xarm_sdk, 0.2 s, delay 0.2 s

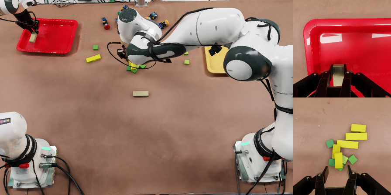R 464 58 99, 14 1 -99, 6 -100 -1, 52. L 725 668 38, -1 -1 -100, -9 -100 1, 29. Camera -179 -14 1016, 41 0 -91, -2 -100 -1
right.set_servo_cartesian([463.7, 58.1, 98.5, -179.7, -8.2, 3.4])
right.set_gripper_position(505)
left.set_servo_cartesian([725.4, 667.6, 38.1, 179.7, 0.3, -5.3])
left.set_gripper_position(283)

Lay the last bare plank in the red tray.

right.set_servo_cartesian([474.3, 60.8, 43.3, -179.3, -8.7, 3.3])
right.set_gripper_position(511)
left.set_servo_cartesian([727.2, 667.7, 22.8, 179.7, 1.1, -5.2])
left.set_gripper_position(2)
